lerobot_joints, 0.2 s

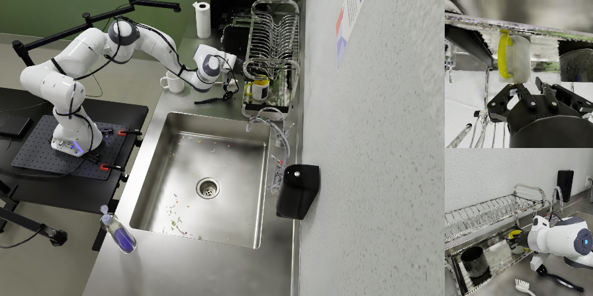R joints 73 83 -62 -82 -8 191 79, 755 460 146, 90 13 -41, -14 99 0, 40. Camera 751 -725 1194, -9 56 -82, 99 16 0
{"j1.pos": 73.4, "j2.pos": 83.2, "j3.pos": -62.4, "j4.pos": -82.1, "j5.pos": -7.5, "j6.pos": 190.9, "j7.pos": 79.1, "grip.pos": 46}

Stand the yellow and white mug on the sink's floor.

{"j1.pos": 73.4, "j2.pos": 83.8, "j3.pos": -62.9, "j4.pos": -81.7, "j5.pos": -7.2, "j6.pos": 190.9, "j7.pos": 79.3, "grip.pos": 46}
